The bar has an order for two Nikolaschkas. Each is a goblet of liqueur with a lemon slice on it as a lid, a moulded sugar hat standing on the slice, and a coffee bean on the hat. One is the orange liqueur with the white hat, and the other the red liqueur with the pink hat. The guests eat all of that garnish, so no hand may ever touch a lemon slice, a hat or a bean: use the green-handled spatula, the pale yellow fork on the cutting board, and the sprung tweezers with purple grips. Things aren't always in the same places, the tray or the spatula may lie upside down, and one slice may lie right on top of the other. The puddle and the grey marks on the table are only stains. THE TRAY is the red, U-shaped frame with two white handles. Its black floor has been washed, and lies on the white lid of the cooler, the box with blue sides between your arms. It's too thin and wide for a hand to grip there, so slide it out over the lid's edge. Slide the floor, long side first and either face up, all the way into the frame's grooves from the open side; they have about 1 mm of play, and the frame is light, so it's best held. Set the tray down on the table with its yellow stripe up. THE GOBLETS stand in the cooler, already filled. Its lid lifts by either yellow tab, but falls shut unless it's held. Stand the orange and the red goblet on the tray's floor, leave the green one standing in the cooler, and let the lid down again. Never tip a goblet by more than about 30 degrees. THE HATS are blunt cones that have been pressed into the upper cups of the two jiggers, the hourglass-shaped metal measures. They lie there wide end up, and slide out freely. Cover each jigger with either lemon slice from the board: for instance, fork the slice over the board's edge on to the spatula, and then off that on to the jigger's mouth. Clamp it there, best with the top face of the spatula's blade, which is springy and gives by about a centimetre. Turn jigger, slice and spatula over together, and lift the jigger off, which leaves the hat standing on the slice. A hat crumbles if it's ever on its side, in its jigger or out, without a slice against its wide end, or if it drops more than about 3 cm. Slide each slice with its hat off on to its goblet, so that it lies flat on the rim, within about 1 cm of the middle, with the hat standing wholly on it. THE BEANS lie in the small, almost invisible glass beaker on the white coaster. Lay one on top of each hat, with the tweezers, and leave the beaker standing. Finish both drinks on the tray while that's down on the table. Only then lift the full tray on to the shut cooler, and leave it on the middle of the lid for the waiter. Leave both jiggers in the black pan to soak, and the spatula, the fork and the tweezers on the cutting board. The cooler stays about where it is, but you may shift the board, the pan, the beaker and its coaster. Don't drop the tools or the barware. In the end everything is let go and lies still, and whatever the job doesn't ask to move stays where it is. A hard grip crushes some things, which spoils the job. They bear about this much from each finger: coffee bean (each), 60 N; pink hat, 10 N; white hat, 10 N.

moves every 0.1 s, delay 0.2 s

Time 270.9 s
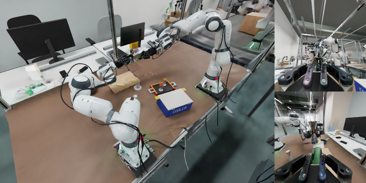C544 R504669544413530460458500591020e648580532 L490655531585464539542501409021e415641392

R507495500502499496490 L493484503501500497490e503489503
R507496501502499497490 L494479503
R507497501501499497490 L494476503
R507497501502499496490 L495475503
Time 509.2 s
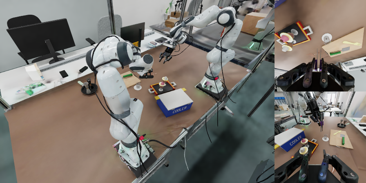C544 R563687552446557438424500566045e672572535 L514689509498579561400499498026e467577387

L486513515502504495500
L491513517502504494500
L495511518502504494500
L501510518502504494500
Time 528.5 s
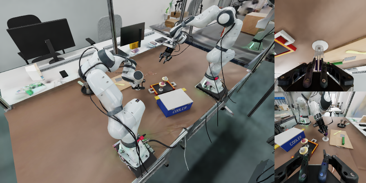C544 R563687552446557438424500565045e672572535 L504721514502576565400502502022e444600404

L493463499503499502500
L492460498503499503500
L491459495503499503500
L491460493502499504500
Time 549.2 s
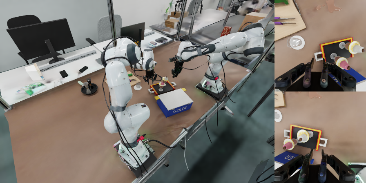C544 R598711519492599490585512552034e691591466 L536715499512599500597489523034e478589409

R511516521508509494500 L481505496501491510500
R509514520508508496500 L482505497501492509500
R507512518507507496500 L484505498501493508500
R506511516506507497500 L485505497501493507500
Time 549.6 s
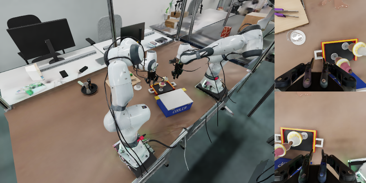C544 R600715521497600494589506546034e688593464 L537718497507600499595493531034e482589410

R505511515506507497500 L486506498501493507500
R504512514506507497500 L486507498501494507500
R503510513505506498500 L486506499501495507500
R501507512505505499500 L486504500501496506500
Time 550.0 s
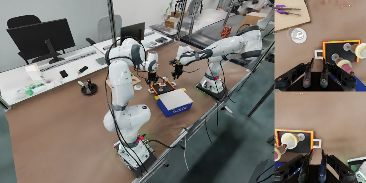C544 R602718522499600496591503542034e687594463 L537719496505600499594496535034e483589410

R499504512504504500500 L485503501501496505500
R498503511504504500500 L484501502502497505500
R499502511503503500500 L484501502502497505500
R499502511503503500500 L484501502502497505500
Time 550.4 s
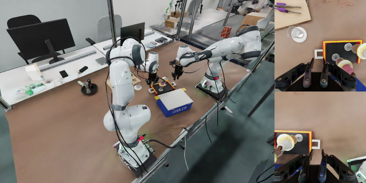C544 R602719522500600497591501541034e686594463 L538720495504600499593497536034e484589410

R499502511503503500500 L485501502502497505500
R499502510503503500500 L485501502502497505500
R499502510503503500500 L485501502502497505500
R499502509503503500500 L485501502502497505500
R499502508503503500500 L485501502502497505500
R499502507503502500500 L487500501501498504500
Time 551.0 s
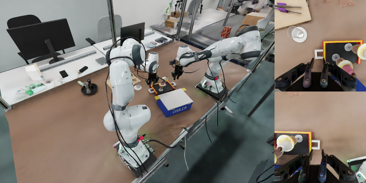C544 R602719523500600497591501541034e685594463 L537720495503600499593497536034e484589410

R499502507503502500500 L491499500
R499502507503502500500 L495498499
R499502507503502500500 L496497499
R499502507503502500500 L497497499
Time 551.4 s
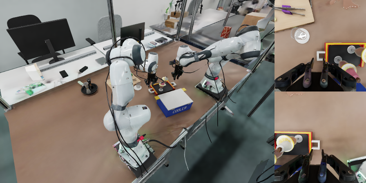C544 R602719523500600497591501541034e685594463 L535721496501600500592499538034e484589410

R499501507503502500500 L497497499
R499500505 L497497499
R499500504 L497497499
R499499502 L497497499
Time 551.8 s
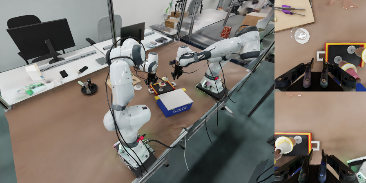C544 R602720524500600499592500539034e685595462 L535721496501600500592499538034e484589410

L497497499
L497497499
L498497499
L498498499
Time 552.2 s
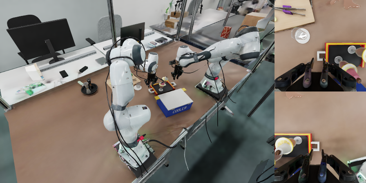C544 R602720524500600499592500539034e685595462 L534721496500600500592500538034e484589410

L499498499
L499499499
hold
hold
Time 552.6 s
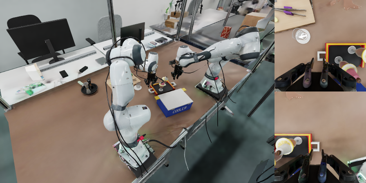C544 R602719525500600500592500539034e685596461 L534721496500600500592500538034e484589410

hold
hold
hold
hold
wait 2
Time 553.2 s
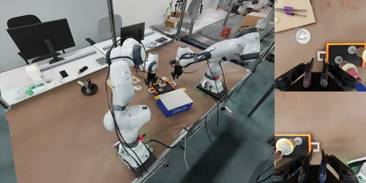C544 R602719525500600500592500539034e685596461 L534721496500600500592500538034e484589410

R501506499 L501505500
R500510500 L501509500
R501512501 L501512500
R500512503 L502514501
R498511505 L504515503
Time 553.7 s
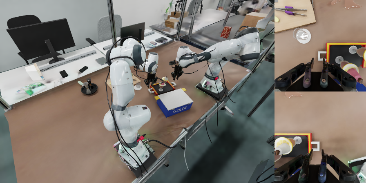C544 R603722524501600499592500538034e684596461 L533721495498600500592502538034e484589410

R496510504 L505516504
R496510504 L507517505501500497500
R495508503 L508517506501500497500
R496505503 L508515506501500496500
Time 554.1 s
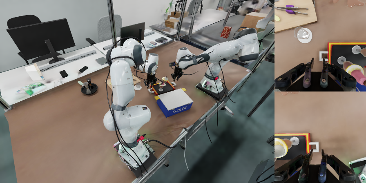C544 R603725524501600500593499537034e682597460 L532723494497600499592503538034e485589410

R495502502499497502500 L508513507501500496500
R495501502499497502500 L508511507501500496500
R495500502499497502500 L508510507501500497500
R496500502499497502500 L508509506501500497500
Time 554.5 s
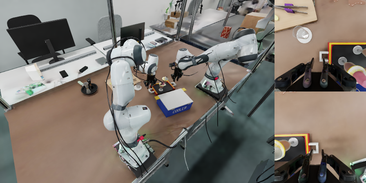C544 R603726524501600501593498536034e681598460 L532725494497600500592503538034e485590410

R496500501499497502500 L508509506501500497500
R496500501499497501500 L508509506501500497500
R496500502499497501500 L508509506501500497500
R496500502499497501500 L508509506501500497500
R496500502499497501500 L508509506501500497500
R497500501499497501500 L507509506500500497500
R497501501499496501500 L506509505500500497500
R497501501499497501500 L505507505
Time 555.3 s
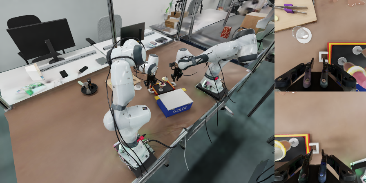C544 R603726525501600501593499536034e680598460 L533725494497600500592502538034e485590411

R498501500499497501500 L504505506
R498500500 L503503506
R498500500 L503502506
R498500500 L503502506
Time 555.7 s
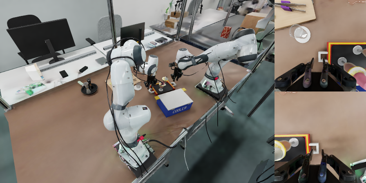C544 R603726525501600501593499537034e680598460 L533727494498600500592502538034e484591412

R498500500 L503502506
R498500500 L503502505
R498500500 L502501505
L502501503
R499501498 L501500502
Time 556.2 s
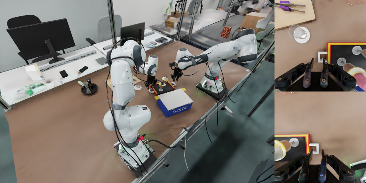C544 R602726525501600501593499538034e680598460 L534727495499600500592501538034e484591412

R500501497
R500501498
hold
hold
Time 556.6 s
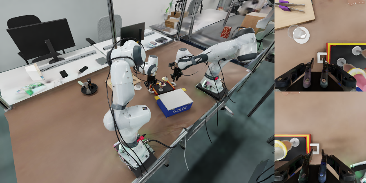C544 R602726525500600500592500539034e679597461 L534727495499600500592501539034e484592412

hold
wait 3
R500506499 L500506500
R500511499 L499512500
R500516499 L498516500
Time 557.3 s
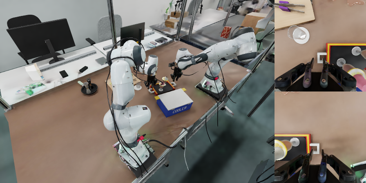C544 R602726525500600500592500539034e678596462 L534727496499600500592500538034e484592413

R499518499 L498519501
R498513500 L498515502
R498511500 L498513502
R497509499 L499511502
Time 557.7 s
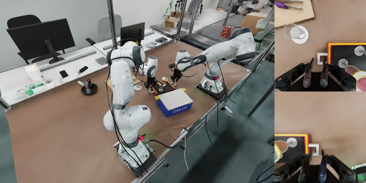C544 R603731525501600500592499539034e676597462 L533732495500600500593500537034e483594415

R498507499 L499508502
R498508499 L499508502
R498508499 L500508502
R498507499 L500507501
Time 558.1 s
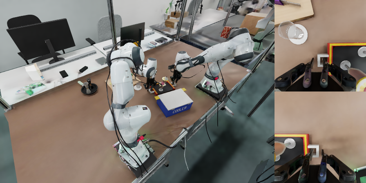C544 R602734525501600500592499539034e673597462 L533735495501600499593500537034e483596416

R499508500 L500508501
R499508500 L500508501
R499507501 L500507502
R499505501 L500505502
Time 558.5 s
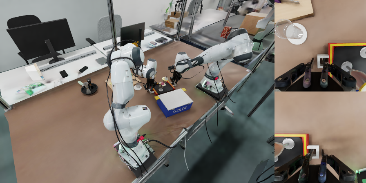C544 R602736524501600500592499539034e671598462 L533737495501600499593500537034e483597417

R498502501 L500503502
R498501501
hold
hold
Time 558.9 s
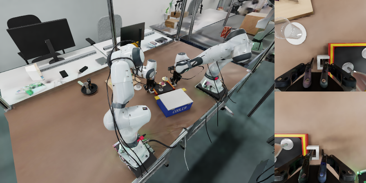C544 R602737524501600499592499539034e670598462 L533738496501600499593500537034e483598418

hold
hold
L499498500
L498498499
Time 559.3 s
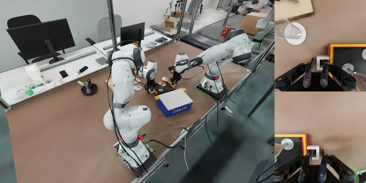C544 R602737524500600499592500539034e670598462 L533739496500600500592500538034e484598418

L498498499
L499498499
L499498499
L499498499
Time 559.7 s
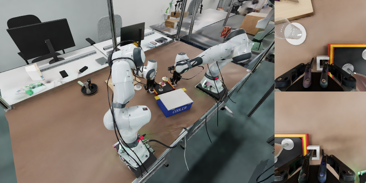C544 R602737524500600499592500539034e670598462 L533739496500600500592500538034e484598418

R500500502501500500466 L499498499500500500466
R500500502501500500466 L499498499500500500466
R500500502501500500468 L499498499500500500467
R501500501501500500483 L499498499500500500482
R500500501501500500489 L500499499500500500488
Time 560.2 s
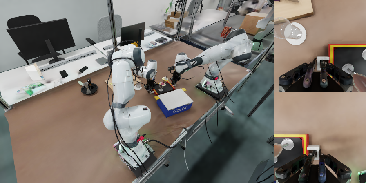C544 R602737524500600499592500539012e670598462 L533738496499600500592500538012e484598418

R500500501501500500489 L500499499500500500488
R500500501501500500489 L500499499500500500488
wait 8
R500496501 L500494499
R500491501 L500490499
R500484499 L501482497
R501476497 L501474496
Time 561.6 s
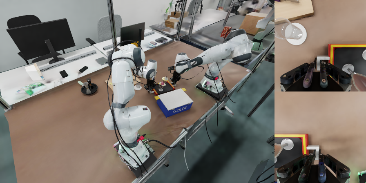C544 R602737525500600500592500539012e671599461 L533738496499600500592500539011e484597418

R502466492 L502464492
R504460487 L504458486
R505457483 L505454482
R506457482 L506453481
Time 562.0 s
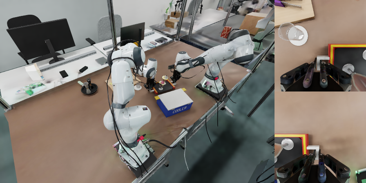C544 R602731525499600502592500539012e677599460 L533733496499600501592501539011e484594415

R507457482 L506453481
R507458483 L507454482
R508459481 L508455481499502498490
R509461479 L508456480499502497490
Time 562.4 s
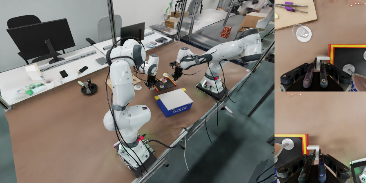C544 R602719521498600501592501540012e690598460 L533721492497600501592502540011e485587408

R510464475 L510460476500502497490
R511467472 L512462472500502497490
R513473468 L513468468
R514477466 L514472465
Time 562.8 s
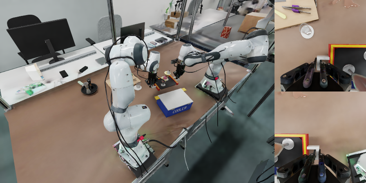C544 R604710514498600500592501540012e702600459 L535712485498600500592502539011e486581399

R515483464 L515478464
R516487464 L516482464
R516491464 L516486465502502498490
R516494464500502498490 L516489465503502498490
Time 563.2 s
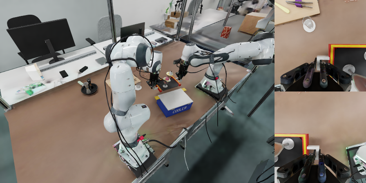C544 R607705502498600500592501540012e714604460 L537708473498600498592503539011e490575389

R515495464499503498490 L515490466503502498490
R514496464499503498490 L513490466503502498490
R512497463499503499490 L511490466503503498490
R511498462499504499490 L510490466503503499490
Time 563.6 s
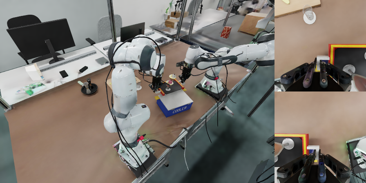C544 R611705490499600501591501540012e724607462 L542708461498600498592502539011e495572379

R511499462500504499490 L509491466503503499490
R511499463500503499490 L510491466504503499490
R511499463500503499490 L510491466504502499490
R511498465500503498490 L510491468504502500490
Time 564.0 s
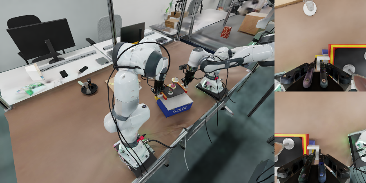C544 R614705478499600500592501540012e731609465 L545708449499600497592502539011e500570368

R509498476500503498490 L507490479504503500490
R508499479499504498490 L507492483504503499490
R507501482499504498490 L506493485503503499490
R508502482498504497490 L506495486503503499490
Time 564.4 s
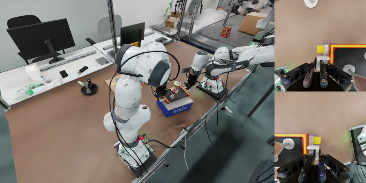C544 R616705469498600501592502540012e735612467 L547708440498600498592502539011e505569358

R507505487499504497490 L506499491503503499490e501500484
R506507493499503497490 L505501496503502498490e500500491
R504508497499503497490 L504502499503502498490
R503506500499503497490 L503501501502501498490
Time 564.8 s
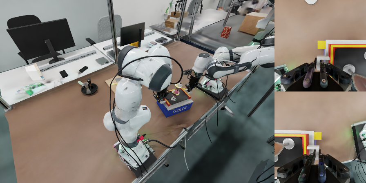C544 R618707463498600501592502539012e736613467 L548709435498600498593502538011e506569355

R503507502499503497490 L503502502
R503508503499502497490 L503504503
R503509504499502497490 L504505503
R504510504499502496490 L504506503
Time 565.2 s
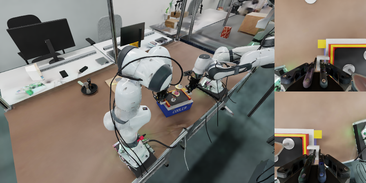C544 R618708462497600501592503539012e736614467 L548710435498600499593502537011e506569355

R504508505499502496490 L505505504
R504505506499502496490 L504503505
R503504507499502496490 L504501505
R503503507499502496490 L504500505
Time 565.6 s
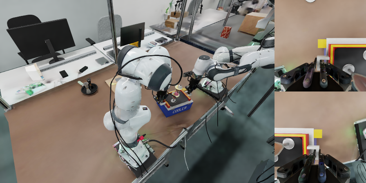C544 R618710462497600501592503539012e736614466 L548712434499600500593501537011e505569356

R503503507499502496490 L504499505
R503503507499502496490 L504499505
R503503507499502496490 L504499505
R503503507499502496490 L504499505
R503503506499502497490 L504499505
R504502505499501497490 L504499505
R505502504499501497490 L505499504
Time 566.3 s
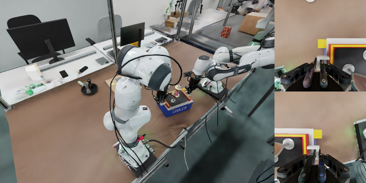C544 R617710462497600501592502538012e736614466 L548712434499600500593501538011e505569356

R505502503499501497490 L505499503
R505502503499501497490 L505499503
R505502503499501497490 L505499503
R505502503499501497490 L505499502
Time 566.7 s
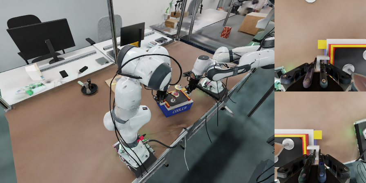C544 R617711463497600501593502538012e735614466 L548712435499600500593501538011e505569356

R505502503499501497490 L505499502
R505501503499501497490 L505499502
R504501503 L505499502
R504500503 L505499502
R503500503 L504499501
R503500503 L504499501
